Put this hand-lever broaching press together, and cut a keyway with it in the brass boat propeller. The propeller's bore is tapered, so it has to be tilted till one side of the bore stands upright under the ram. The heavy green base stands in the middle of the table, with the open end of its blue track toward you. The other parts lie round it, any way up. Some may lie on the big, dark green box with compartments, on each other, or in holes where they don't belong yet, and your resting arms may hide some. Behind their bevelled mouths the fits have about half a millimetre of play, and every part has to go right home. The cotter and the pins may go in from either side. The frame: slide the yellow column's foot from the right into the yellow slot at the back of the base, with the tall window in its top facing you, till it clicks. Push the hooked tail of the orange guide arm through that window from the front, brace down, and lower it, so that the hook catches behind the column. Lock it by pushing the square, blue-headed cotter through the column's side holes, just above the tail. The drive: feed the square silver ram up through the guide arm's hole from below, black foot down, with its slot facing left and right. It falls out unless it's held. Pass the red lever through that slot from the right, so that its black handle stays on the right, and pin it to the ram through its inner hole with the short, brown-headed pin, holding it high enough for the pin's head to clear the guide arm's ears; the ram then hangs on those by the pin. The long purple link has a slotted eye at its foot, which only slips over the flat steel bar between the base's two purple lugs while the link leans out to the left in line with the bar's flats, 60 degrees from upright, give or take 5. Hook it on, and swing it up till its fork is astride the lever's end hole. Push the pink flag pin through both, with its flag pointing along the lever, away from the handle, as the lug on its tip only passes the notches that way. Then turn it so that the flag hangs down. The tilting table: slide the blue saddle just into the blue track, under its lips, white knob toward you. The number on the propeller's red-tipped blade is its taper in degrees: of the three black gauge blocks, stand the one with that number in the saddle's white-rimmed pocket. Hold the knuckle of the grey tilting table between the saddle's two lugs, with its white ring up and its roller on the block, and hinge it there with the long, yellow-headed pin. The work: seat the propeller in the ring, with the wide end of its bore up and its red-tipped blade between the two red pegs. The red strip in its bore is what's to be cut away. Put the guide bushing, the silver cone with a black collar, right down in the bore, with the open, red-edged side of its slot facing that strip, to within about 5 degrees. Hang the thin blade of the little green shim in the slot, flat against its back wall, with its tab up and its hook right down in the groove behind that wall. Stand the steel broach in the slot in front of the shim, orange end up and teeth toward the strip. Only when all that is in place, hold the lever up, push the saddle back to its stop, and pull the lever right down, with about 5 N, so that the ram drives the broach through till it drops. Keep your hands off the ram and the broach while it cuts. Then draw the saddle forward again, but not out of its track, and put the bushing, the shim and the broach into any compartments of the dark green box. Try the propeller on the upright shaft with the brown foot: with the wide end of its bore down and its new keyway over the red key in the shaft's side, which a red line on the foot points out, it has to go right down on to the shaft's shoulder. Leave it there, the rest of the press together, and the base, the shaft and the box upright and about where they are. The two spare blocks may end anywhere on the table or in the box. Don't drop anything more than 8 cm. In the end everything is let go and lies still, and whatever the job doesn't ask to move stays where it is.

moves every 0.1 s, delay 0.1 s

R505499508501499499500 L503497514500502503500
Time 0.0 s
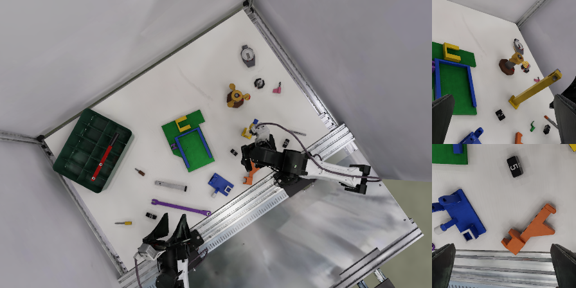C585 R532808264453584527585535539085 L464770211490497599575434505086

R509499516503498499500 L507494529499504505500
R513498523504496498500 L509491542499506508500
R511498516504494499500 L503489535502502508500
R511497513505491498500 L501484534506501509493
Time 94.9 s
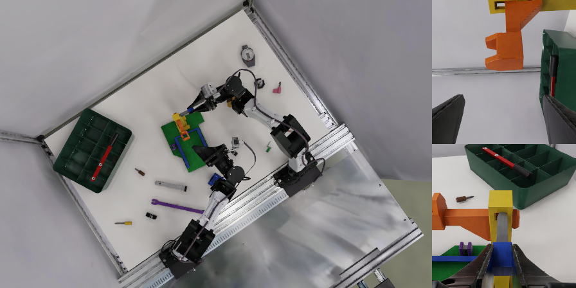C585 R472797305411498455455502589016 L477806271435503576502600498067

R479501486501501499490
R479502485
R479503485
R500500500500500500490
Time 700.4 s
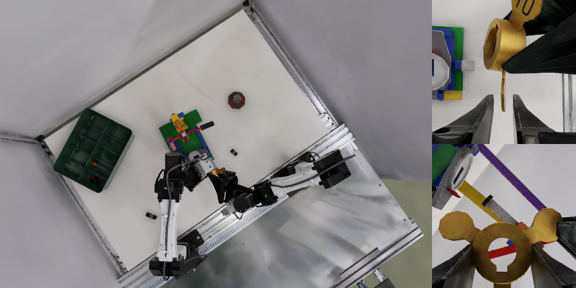C585 R494815241417546530446423467048 L487806239564574519551478417015

R500497501 L480480492
R500497501 L479480489497502501500
R500497501 L486489489496502500500
R500498501 L494496490495503500500
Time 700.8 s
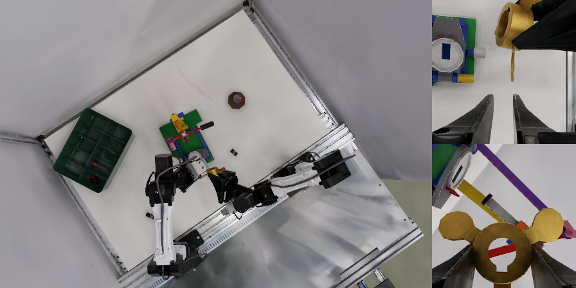C585 R494814241416545531446422468048 L480798240563575523553482417015

L500503491495503499500
L502504494496503499500
L502503497497502499500
L502503497497502499500
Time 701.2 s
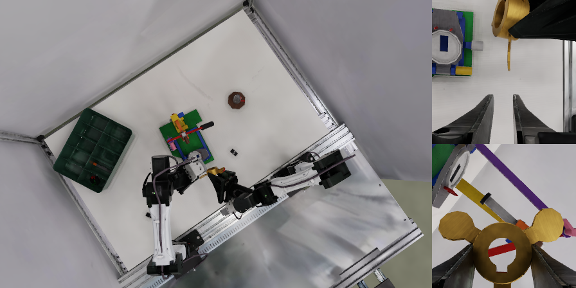C585 R494814241416545531447422468048 L479797238562575521552480417015

L502502498497502499500
L502500499
L502499499
L502498499
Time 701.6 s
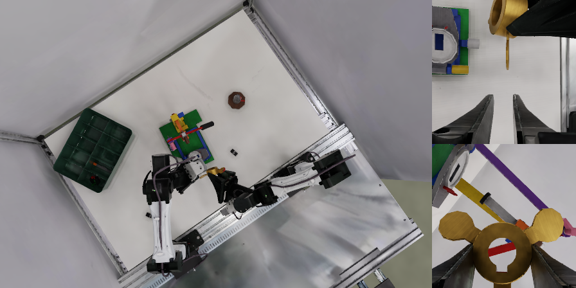C585 R494813241416545531447422468048 L479798237563576518551478417015

L502499499
hold
hold
hold
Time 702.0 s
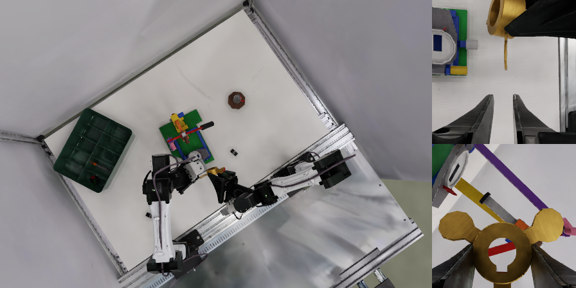C585 R494813241416544531447422468048 L479798237563575517550477417015

R500501515495503498490
R499501530490507497490
R499501534487507496490
R501501538484508495490
R501499533482506495490
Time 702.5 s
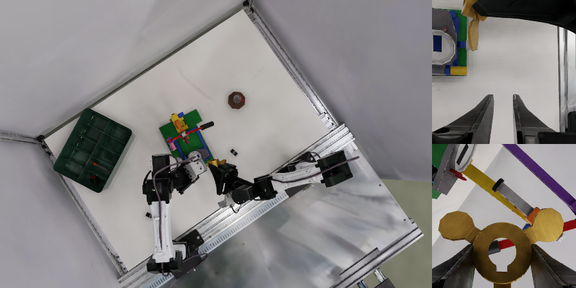C585 R495814251420548536443421478048 L479798237563575517550477417015

R499497523483504497490
R502494525481505498490
R506495526479506498490
R504496518482503498490
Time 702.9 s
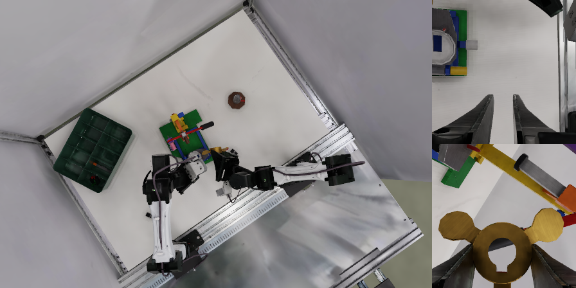C585 R497814263425555537440420495048 L479798237563575517550477417015

R508494521480505499490
R511494521478506499490
R508495513481503499490
R511492515480505501490
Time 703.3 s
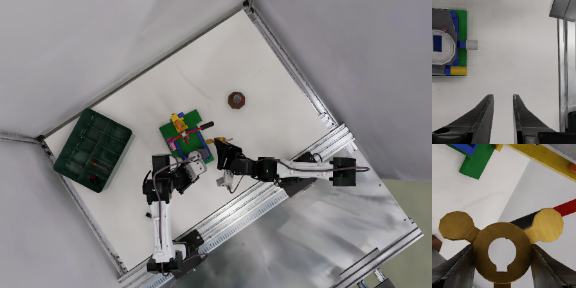C585 R501813273429561535439422514048 L479798237563575517550477417015

R513493513479505502490
R513494515475507503490
R513493520474509504490
R506494517473509505490
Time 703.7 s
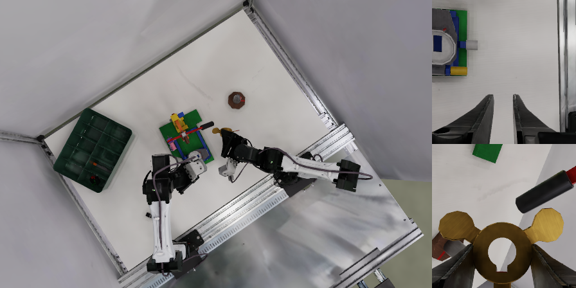C585 R506812282433566533443425533048 L479798237563575518550477416015

R501497513472507506490
R495500509473506507490 L504508512506499502500
R491503508474505507490 L508517524511499504500
R489504504477503506490 L509520531513499505500
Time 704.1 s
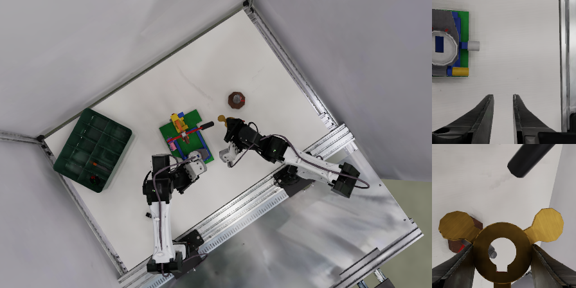C585 R510810291433569529453431555048 L480799238563575519550479416015

R487502505478503508490 L512520540518498506500
R487499508478504509490 L512520547521497507500
R488497507480503509490 L509516543519496507500
R488496511479504510490 L512511547523495506500
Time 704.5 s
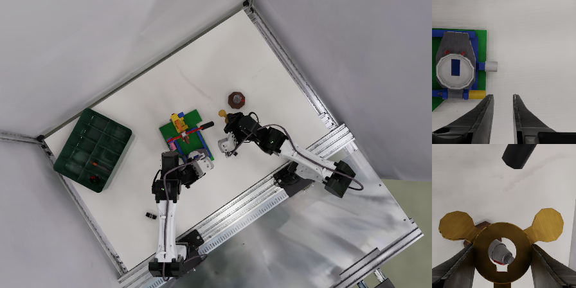C585 R510813296433571523461440570048 L485807245562574527550490414015

R488495513478505512490 L514508550526494505500
R486494508481502511490 L510506540521494504500
R487494510480503512490 L514500541523493502500
R487492513479504513490 L517495543526492500500
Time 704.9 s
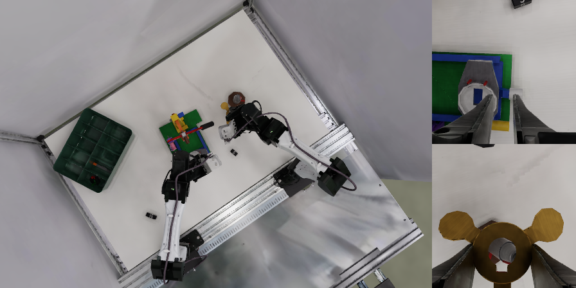C585 R511815303432570520473450582048 L490813253559570540551505414015

R488491518476506515490 L522495542529491498500
R490491523475507516490 L525492542530491497500
R493491523475507518490 L523488547532491495500
R493490521475506519490 L520486552534490494500
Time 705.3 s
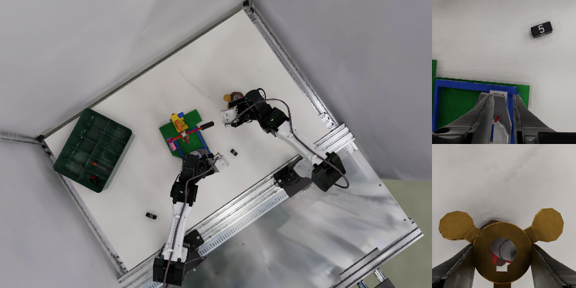C585 R513815312429568517488463592048 L498817260559560554554520418015

R495489520475505520490 L518487555535489494500
R496487520475505520490 L518491558534489494500
R491486511481501517490 L512492548526490496500
R492487509482500517490 L509494543526490495500
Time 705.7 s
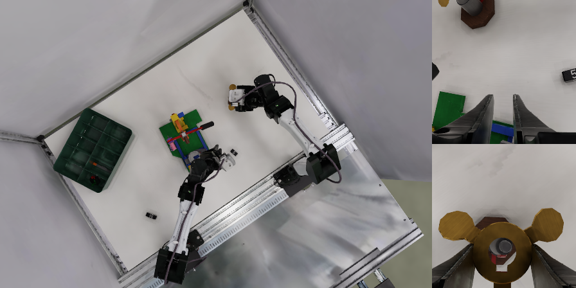C585 R517816323424563517506481598048 L505819271559542569558537428015

R493488507482499517490 L506491538526490494500
R493488505484498516490 L505490532523491495500
R494494505487498514490 L506493527523491494500
R491498500489496513490 L504490521523491493500
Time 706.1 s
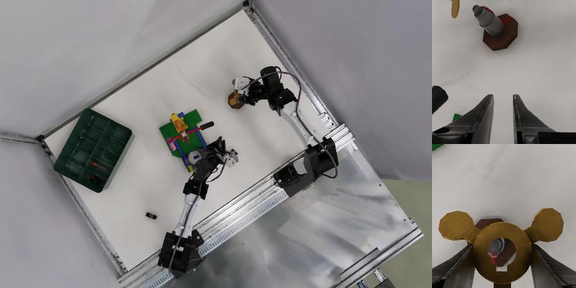C585 R520817329420558516514492599048 L508822279557527577562547437015

R487498496490494513490 L503489518522491492500
R488502493491494511490 L502489514519492493500
R489505491492493509490 L499486512517492493500
R490506489493493508490 L498484509516492493500
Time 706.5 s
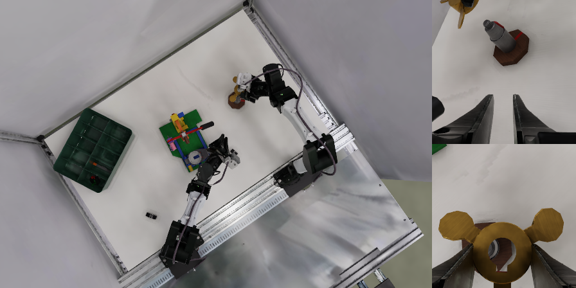C585 R520818332418555516516495599048 L510823282556513582566552446016

R491509488492493508490 L498487507515493493500
R491512486491493507490 L498492506513493494500
R491512486491493507490 L498494505512493494500
R491508487492493507490 L497494505510493495500
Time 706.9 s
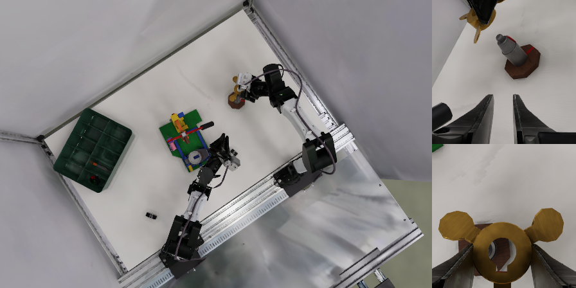C585 R520820332417554516516495599048 L511821282555502583569555453016

R491505487492493507490 L496493505507494496500
R491502487492493507490 L495493506505494496500
R492501486492493507490 L495495506504494497500
R492501486492493507490 L495497506503494497500
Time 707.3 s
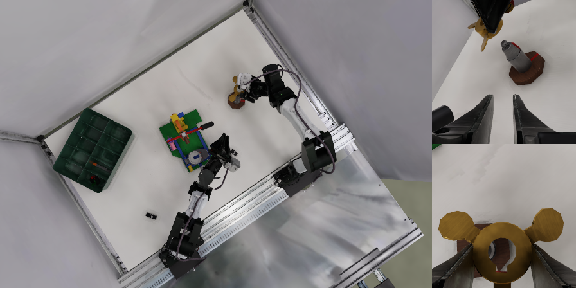C585 R520821332417554516516495599048 L511820283554497584571556457016

R492502486491493506490 L496499505502495498500
R492502486492494506490 L497499503501497499500
R493500487493495505490 L499498502
R494496489495495505490 L500498501
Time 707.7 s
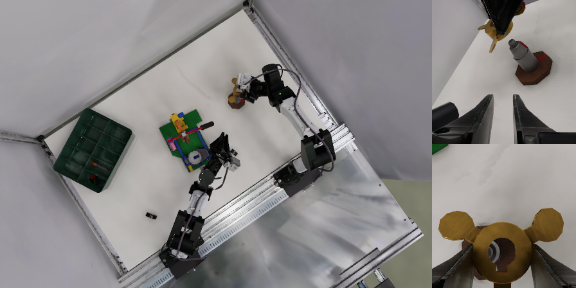C585 R519822331416553513514499599048 L510820284550495586573556461016

R496495491497496504490
R497496494498497502490
R499498496
R500499498
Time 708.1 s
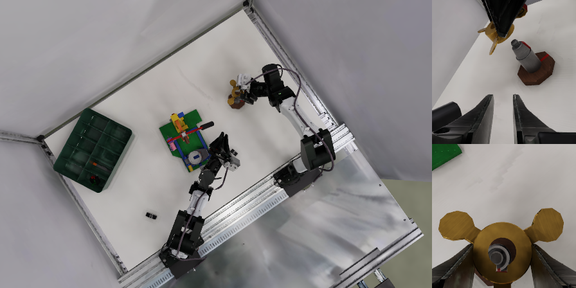C585 R518821329413549508511503599048 L510820284550494587574556462016

hold
hold
hold
R500498502
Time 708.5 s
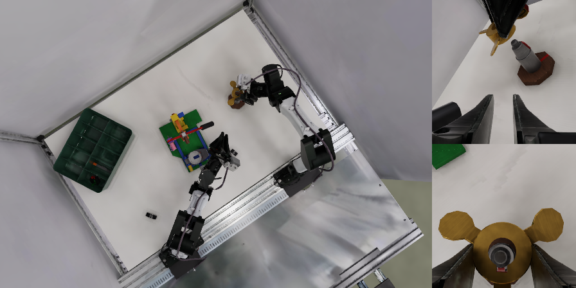C585 R518822329414550507510504599048 L510820284550494587574556462016

R500498502
R500498503
R500498503
R500498503
R500498503
R500498502
R500498502
R500498502
R500498502
R500498503502500500490
R500498503503499500490
R501501502503499500490
R501505501503498500490
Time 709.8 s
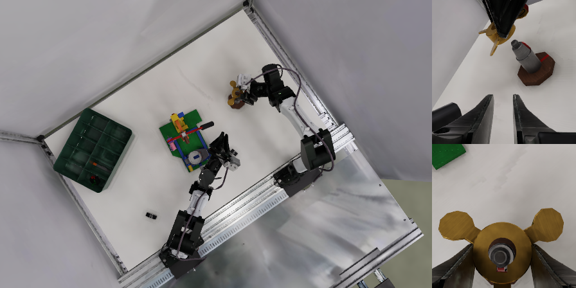C585 R518822329414550507510504599048 L510820284550494587574556462016

R502508499
R503511499501498501490
R503513497
R503516496499498502490
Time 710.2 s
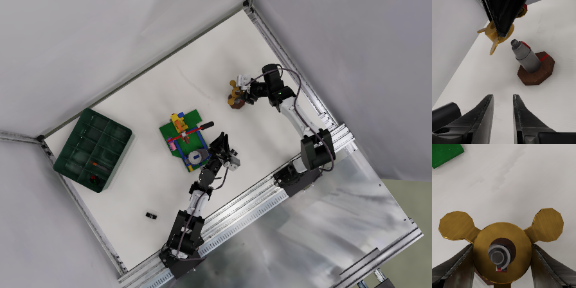C585 R518821329413550507509501600048 L510820284550494587574556461016

R502517494498498501490
R502516492497498501490
R501515492496498501490
R501514492497498501490
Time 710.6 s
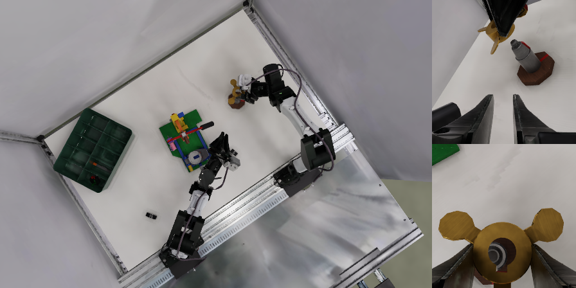C585 R518822330413549508509500600048 L510820284550494587574556461016

R501514492496498501490
R501514491496498501490
R501513492496498501490
R500508495
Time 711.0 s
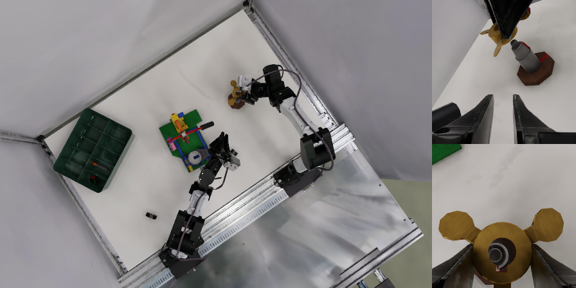C585 R519824329413549507509502600048 L510820284550494587574556461016

R500502498
R499498500
R499497500
hold
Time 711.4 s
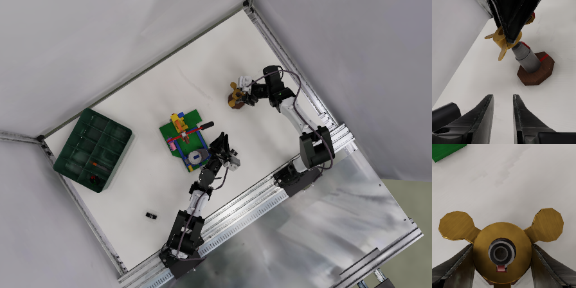C585 R519826328413548505508503600048 L510820284550494587574556461016

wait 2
R501502499
R501505499
R501507499
R500509500
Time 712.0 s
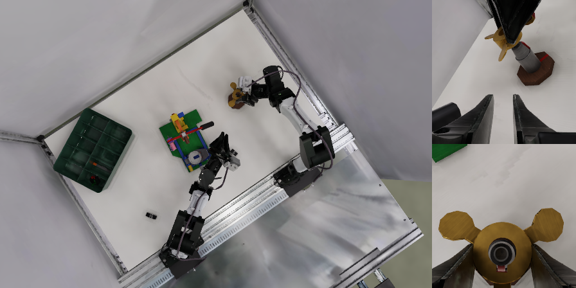C585 R519826328413548505507503600048 L510820284550494587574556461016

R500509501
R500510501
R500512501
R500512501
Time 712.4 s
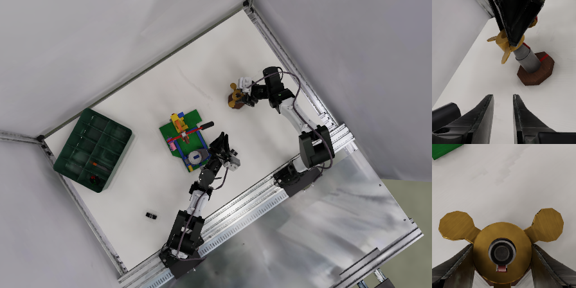C585 R519828328412548505507503600048 L510820284550494587574556461016

R500512501
R500512501
R500511501
R500511501
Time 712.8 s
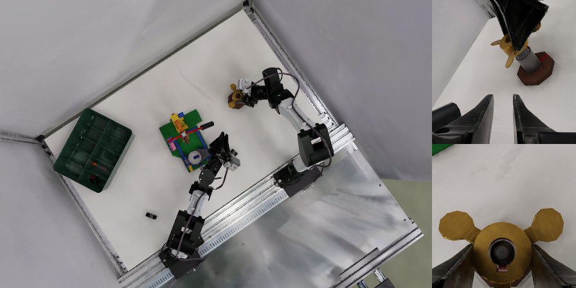C585 R519831328412548505507503600048 L510820284550494587574556461016

R500512501
R500511501
R500512501
R500512501
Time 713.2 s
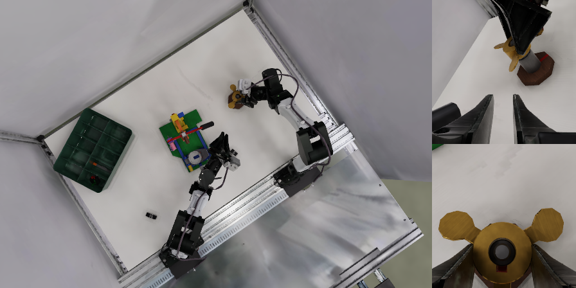C585 R519833328412548505507503600048 L510820284550494587574556461016

R500512501
R500512501
R500512501
R500515502
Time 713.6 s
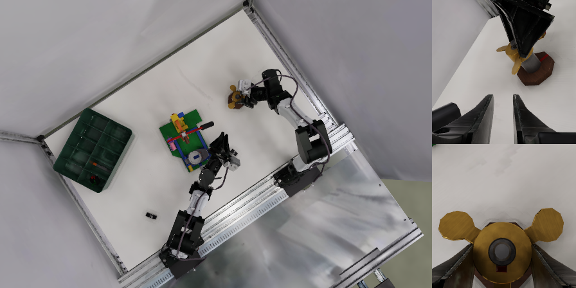C585 R519835328412547505507503600048 L510820284550494587574556461016

R500500500500500500490
hold
hold
hold
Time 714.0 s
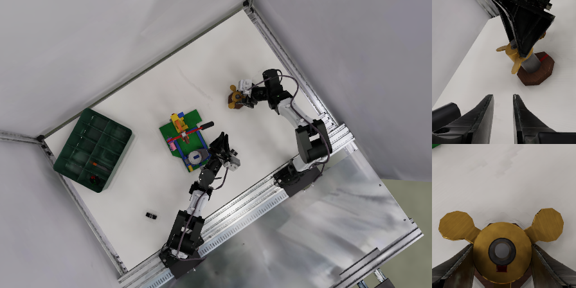C585 R519835328411546504507503600048 L510820284550494587574556461016

R500501500500500499530
R500500500500500499530
R500501500500500499528
hold
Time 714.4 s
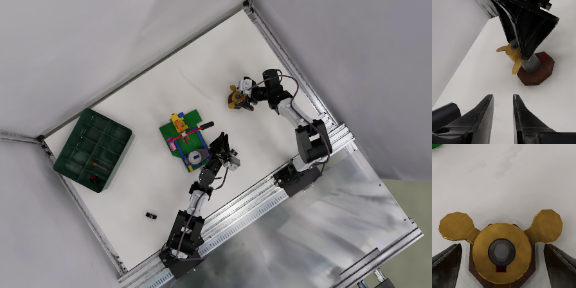C585 R519835328411546504506503600075 L510820284550494587574556461016

hold
hold
hold
hold
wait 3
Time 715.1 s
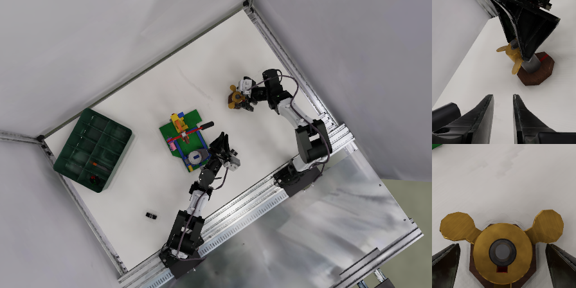C585 R519835327411546504506503600077 L510820284550494587574556461016

hold
R500495503501501500500
R500489505502500501500
R504485504
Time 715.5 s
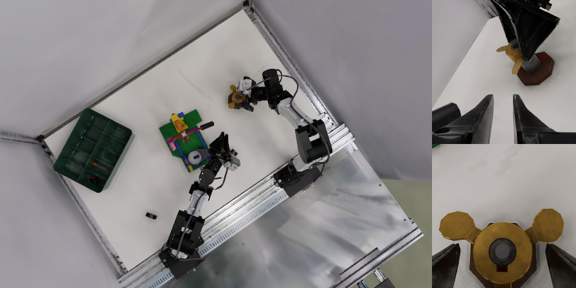C585 R519835328412546504506503600077 L510820284550494587574556461016

R508483503
R515481499
R520479498
R520482497
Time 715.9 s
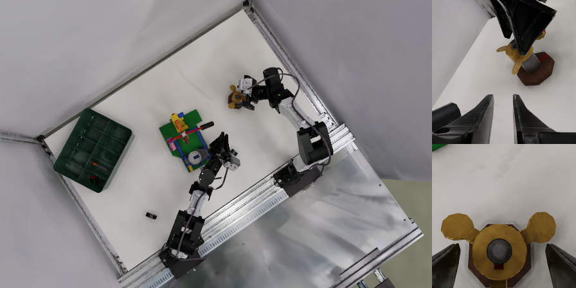C585 R520831328412547505506501600077 L510820284550494587574556461016

R516486495499500502500
R512490493498499502500
R509493492497499502500
R510493493497499502500
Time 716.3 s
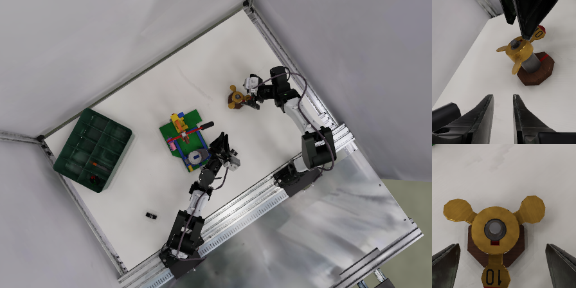C585 R525828328412548507508501600077 L510820284550494587574556461016

R508493495498499502500
R506493496
R503493498499499503500
R502493498499499503500
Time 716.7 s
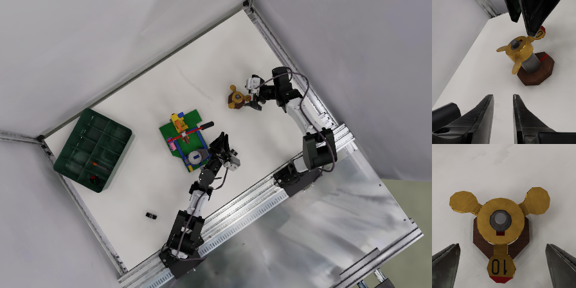C585 R527828327413549506508502600077 L510820284550494587574556461016

R501493498500499503500
R501493499500499503500
R501494499
R501496499
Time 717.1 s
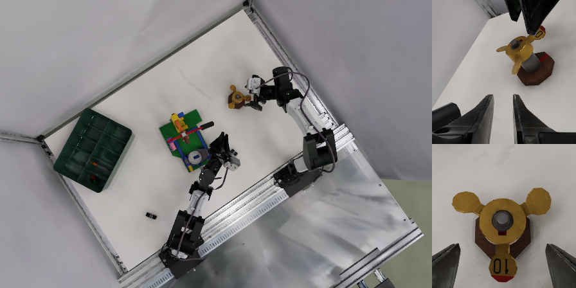C585 R527827327412548505507503600077 L510820284550494587574556461016

hold
hold
hold
hold
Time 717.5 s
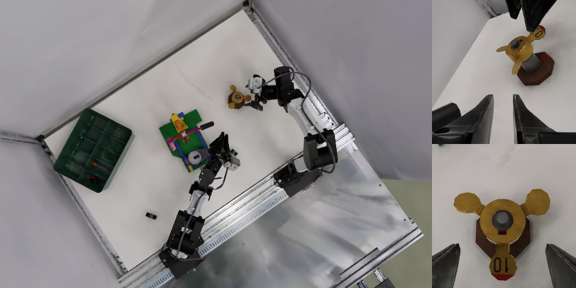C585 R527826327411546505507503600077 L510820284550494587574556461016

hold
R506491500 L494493492500500500535
R511481499 L488486483500500500535
R517472499500500500506 L483480475500500500540
